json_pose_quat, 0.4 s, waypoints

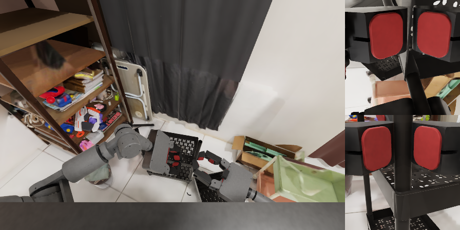R 511 -114 375, 56 83 2, 83 -56 0, 3. L 513 -39 307, 14 -47 -87, 94 -20 26, 2. Base. Camera 135 -1 1126, 68 0 -73, 0 -100 0
{"right": {"position": [0.511, -0.114, 0.375], "rotation": [0.336, -0.618, -0.326, -0.632], "gripper": 0.003}, "left": {"position": [0.513, -0.039, 0.307], "rotation": [0.240, 0.770, 0.585, -0.090], "gripper": 0.002}, "base": [0.000, 0.000, 0.000]}

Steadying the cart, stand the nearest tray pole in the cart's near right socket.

{"right": {"position": [0.511, -0.114, 0.376], "rotation": [0.336, -0.621, -0.325, -0.629], "gripper": 0.074}, "left": {"gripper": 0.000}}
